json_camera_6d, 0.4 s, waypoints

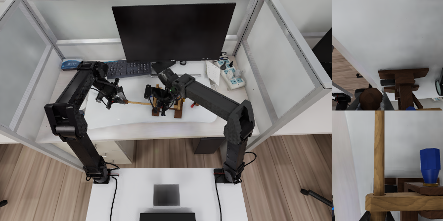R -40 -29 855, -49 33 80, 12 -89 44, 16. L -208 -47 866, 50 47 73, 12 -87 48, 20. Camera 833, -1 -50 -87
{"right": {"position": [-0.040, -0.029, 0.855], "rotation": [-0.861, -0.314, -0.400, 0.119, -0.889, 0.442], "gripper": 0.016}, "left": {"position": [-0.208, -0.047, 0.866], "rotation": [-0.860, 0.155, 0.486, 0.118, -0.867, 0.485], "gripper": 0.020}}

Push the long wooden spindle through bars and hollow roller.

{"right": {"position": [-0.040, -0.029, 0.855], "rotation": [-0.861, -0.312, -0.402, 0.116, -0.889, 0.442], "gripper": 0.001}, "left": {"position": [-0.182, -0.043, 0.865], "rotation": [-0.856, 0.166, 0.490, 0.110, -0.868, 0.485], "gripper": 0.007}}
